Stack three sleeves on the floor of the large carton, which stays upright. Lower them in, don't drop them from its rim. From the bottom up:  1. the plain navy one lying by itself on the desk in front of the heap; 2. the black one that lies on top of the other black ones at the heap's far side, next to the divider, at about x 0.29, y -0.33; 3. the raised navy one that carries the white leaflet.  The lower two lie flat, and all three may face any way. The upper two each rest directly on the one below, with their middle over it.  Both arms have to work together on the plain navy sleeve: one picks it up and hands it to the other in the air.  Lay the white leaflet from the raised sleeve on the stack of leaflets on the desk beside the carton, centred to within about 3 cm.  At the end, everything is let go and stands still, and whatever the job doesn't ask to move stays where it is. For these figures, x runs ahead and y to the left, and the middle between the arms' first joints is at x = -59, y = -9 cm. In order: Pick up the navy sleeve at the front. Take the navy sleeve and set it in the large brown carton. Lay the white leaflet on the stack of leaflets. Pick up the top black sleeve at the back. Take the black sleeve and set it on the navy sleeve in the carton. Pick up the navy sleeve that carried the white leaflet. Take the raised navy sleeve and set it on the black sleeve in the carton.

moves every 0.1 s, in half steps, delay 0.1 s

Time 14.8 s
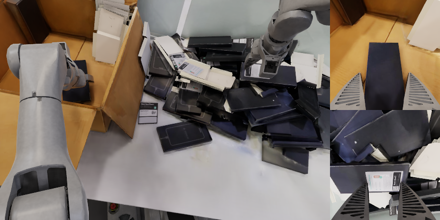C560 R617627373540587530409532527082e627521284 L441666362487586548596500527119e466573243

R501504496
R501504496
R501504496
R501504496
R501504494
R501504496
R501504496
R501504496
R501504496
R501504496
R501504496
R500502498
R500502498
R501504496
R501504496
R496488499 L500490502502500500500
R492474501 L500482502504500501500
R466450496500490502500 L502466502512500500500
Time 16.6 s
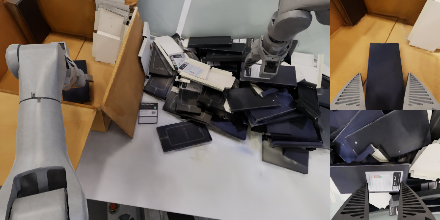C560 R617627372541587529410533527082e627520284 L441664362486586550596500527119e465576240

R440432497499480506500 L504452501516500501500
R413448486499464508500 L504436499522502504500
R397472475496452509500 L508422501526502505500
R391488462494446511500 L509416498526502505500
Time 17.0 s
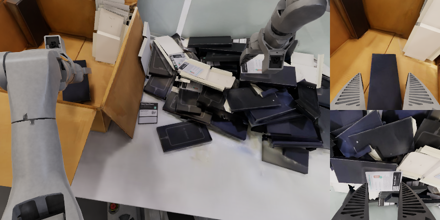C560 R601619369529589535404529503082e628512282 L440649363484576563596498526119e465585231

R395494463496446513500 L513414498526506505500
R395496461496448513500 L514410501526510505500
R397496461494448511500 L512408500524510504500
R396498459494448511500e510506500 L512404502522512504500
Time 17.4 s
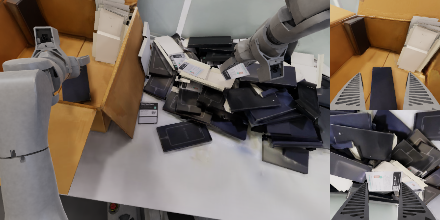C560 R580619361506592539409521465082e631508280 L442630363485563576598497521119e463591221

R398500459494448511500e510514502 L514404503522514504500e464492463
R403512454492448511500 L510406502521514506500e460488464
R401514451494448511500 L502410500519512508500
R397522453494448511500 L508420501515512505500
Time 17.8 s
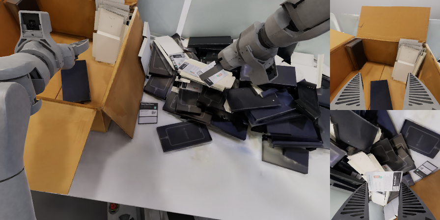C560 R558620353485593534428513432082e630510281 L445611363491551585599498511119e458590215

R395532452492448511500 L509430504514510503500
R393554454494450509500 L508444503512508502500
R389570460496454509500e460566521 L508454503510506502500
R397590461494460509506e456582520 L506468501508504501500
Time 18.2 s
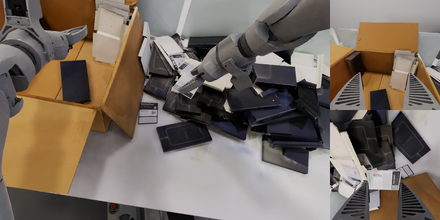C560 R537629345469592522457507410077e624518283 L446599364495545589600500506119e454589212

R413610462492468509506 L508478501506504501500e482488489
R423608466495472507500 L506490503e481486491
R500500500500500500507 L500500500500500500500
R500500500500500500500 L500500500
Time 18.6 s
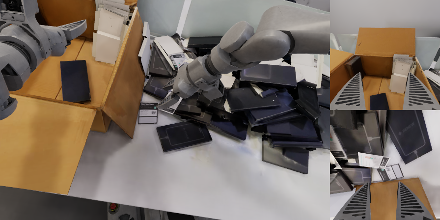C560 R526645339463592513470502405072e617530286 L446596364496542591600500505119e452587210

R488504508502494502500
R483510495
R496500501
R497500504
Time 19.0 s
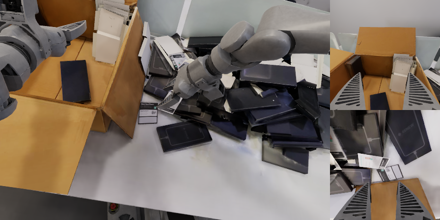C560 R525645340462592513472502404071e616530286 L446596364496543590600499504119e452587210

R497500504
R498498502
R496498501
R496498501
R503506507503504496527
R508512512503510492527
R519530518505520485514
R526540525506526479500
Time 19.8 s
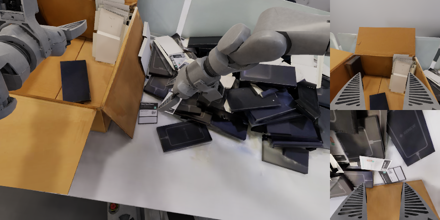C560 R528648343469593518465506407096e613532286 L446596364496543590600499504119e452587210

R523540518506524479500
R519536516506520481500
R513526508503514486500
R503516505501508492500
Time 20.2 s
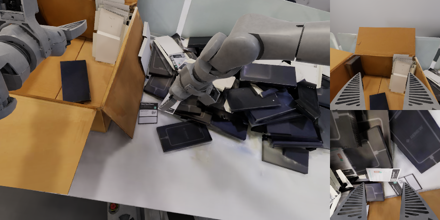C560 R533656346485596525453515413096e605536285 L446596364496543590600499504119e452587210

R498506502
hold
hold
R496498499
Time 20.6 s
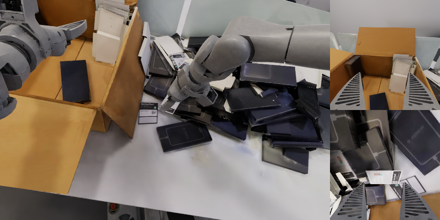C560 R533657346487596525452516414096e602538284 L446596364496543590600499504119e452587210

R496498499
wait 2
R500506500
R502512500
R502518502
R503520507500500502500
R503520507
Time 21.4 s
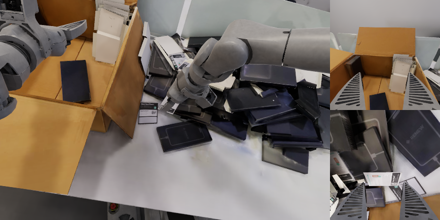C560 R533660346487596525451515414096e602540284 L446596364496543590600499504119e452587210

R505518505
R501510504500500500495
R501504504502500500495
R502502502502498500492
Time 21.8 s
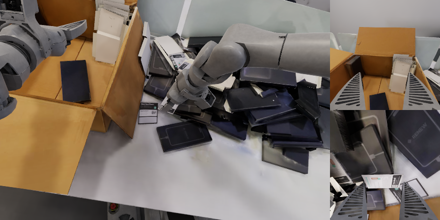C560 R534662346487596525451515414091e602542284 L446596364496543590600499504119e452587210

R502502502500498502492
R501500506500500500492
R503500507502500500495
R504502503500500500495
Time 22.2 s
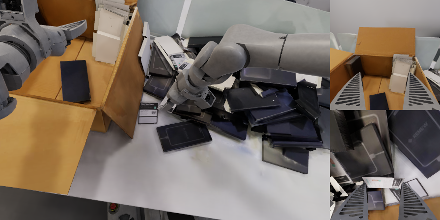C560 R534662346486596525451515414089e602542284 L446596364496543590600499504119e452587210

R504500503500500500506
R503500505
hold
hold
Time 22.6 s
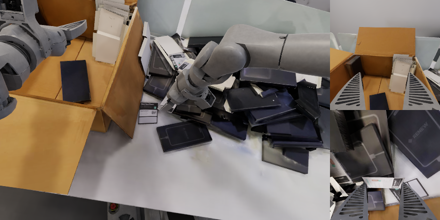C560 R534662347486596524451515414089e602542284 L446596364496543590600499504119e452587210

hold
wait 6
R496486499500498502500
R492472497
R470464488501486514500
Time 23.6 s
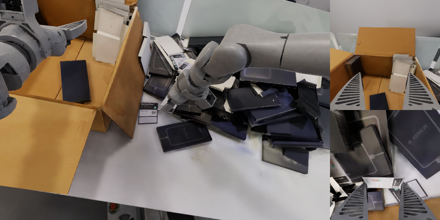C560 R534660346485596524452514413089e605540285 L446596364496543590600499504119e452587210

R447464476501476527500
R432480471500470535500
R426496468499466536500
R441518469499472530500
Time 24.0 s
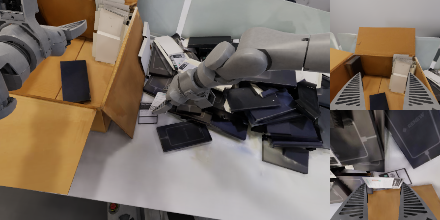C560 R520656341460590519471507405089e613539285 L446596364496543590600499504119e452587210

R453534469498478524500
R473542481499488516500
R489542492499496508500
R497536495
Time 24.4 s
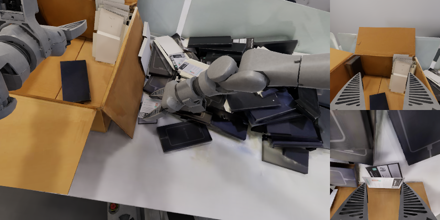C560 R514663337448584513480504402089e617545284 L446596364496543590600499504119e452587210

R495528495500498502500
R497516495
R498508498
hold
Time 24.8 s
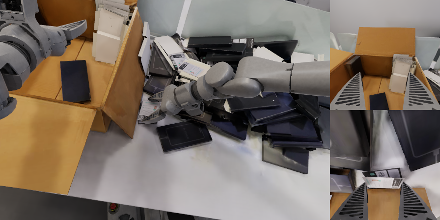C560 R513666337447584513481503402089e616549284 L446596364496543590600499504119e452587210

hold
hold
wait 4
R500498500500500500514
R500498498500500500514
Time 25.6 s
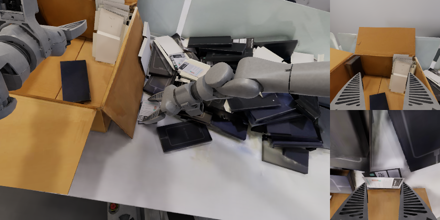C560 R513667337447584513481503402093e616549284 L446596364496543590600499504119e452587210

R502496498500500500509
R504494501
R511482504
R518470501
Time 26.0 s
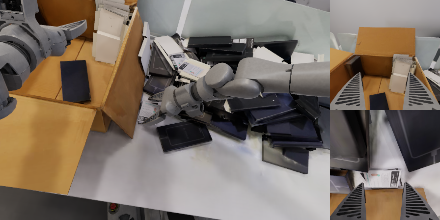C560 R514666335447584512482502402101e619547284 L446596364496543590600499504119e452587210

R540440501
R557416500500504500500
R567404520494522511500
R568402537490538521500
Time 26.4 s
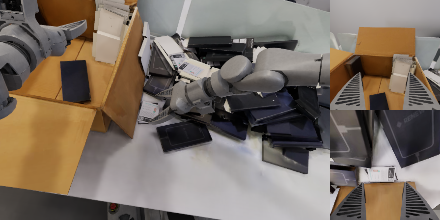C560 R522652334445582513477500403101e630538283 L446596364496543590600499504119e452587210

R563414546487546524500
R550422548487548526500
R542432548489546528460
R540438546489546528460e573520458
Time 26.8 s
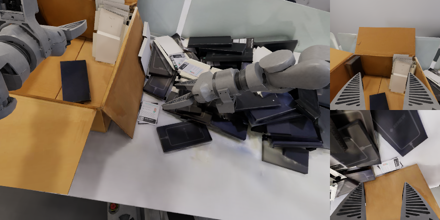C560 R533638342437574524448484416081e647535277 L446596364496543590600499504119e452587210

R540440546487546526460
R543452540485546526478
R539452542485546528489
R539454542485546528500
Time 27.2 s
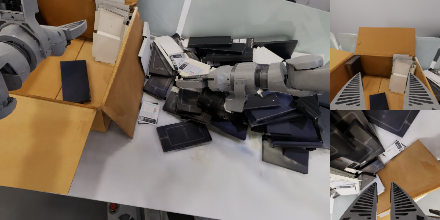C560 R541627351434564539429464439035e658539269 L446596364496543590600499504119e452587210

R538460546487546526500
R538466546487546526500
R536474547485546528500e521532473
R536480549485544526500e514534480
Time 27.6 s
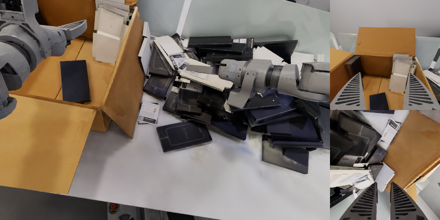C560 R547619361438556555423445469035e664543264 L446596364496543590600499504119e452587210

R538502548483544525500
R535508551485546526500
R532516559485546526500
R526526558485544526500
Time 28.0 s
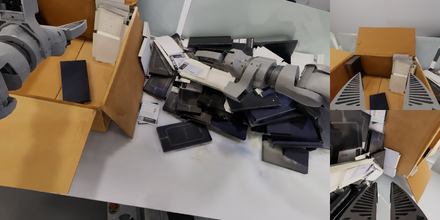C560 R555619372448552568430429500035e663549263 L446596364496543590600499504119e452587210

R525538564485544526500
R520548567485544526500
R520554569485544526500
R518558570485544526500
